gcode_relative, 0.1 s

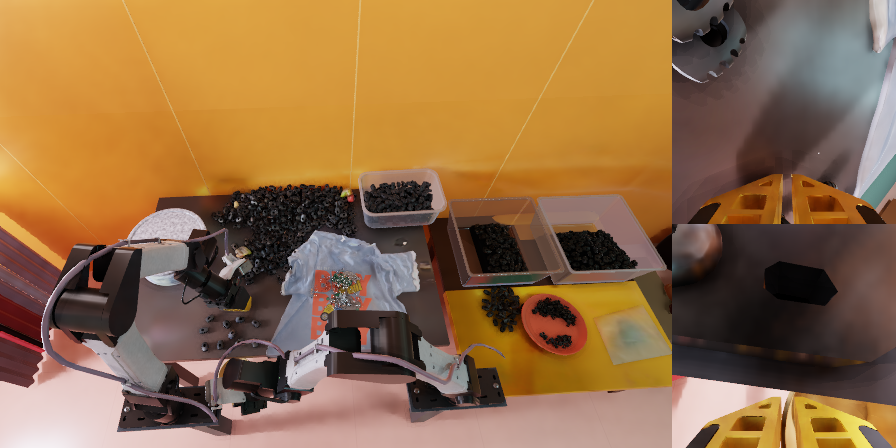R 29 188 -42, 1 64 -77, 98 15 14, 5. L 220 169 14, -20 -59 -78, -24 -74 63, 3. Camera -133 -35 885, 56 -4 -83, -6 -100 0

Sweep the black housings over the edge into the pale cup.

T1 G91 G1 X0.0 Y0.0 Z0.0 A0.0 B0.0 C0.0 S0.0
T2 G91 G1 X0.4 Y-0.2 Z0.3 A0.0 B-0.2 C0.0 S2.8
